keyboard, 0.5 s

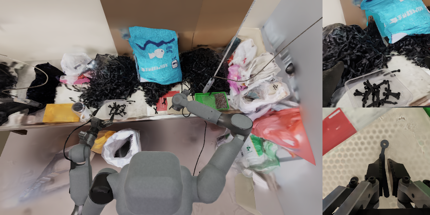R 185 1151 542, 21 91 36, 86 0 -51, 12. L -327 967 394, 28 27 92, 96 1 -29, 100. Camera 1203, 1 92 40, 100 -2 0

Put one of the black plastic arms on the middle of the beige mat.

R> a5 f19 q4 z16
